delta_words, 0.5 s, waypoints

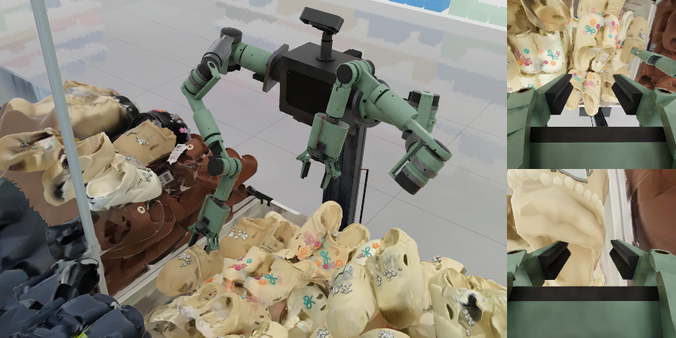R -189 1314 1431, -38 90 -20, -69 -13 71, 55. L 175 947 1327, -20 98 -7, -82 -13 56, 55. Camera 2248, 0 56 83, 100 0 0

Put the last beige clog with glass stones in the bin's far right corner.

R right 18 up 64 away 17 tipaway 0 open 1 L down 2 away 1 tipaway 0 open 1
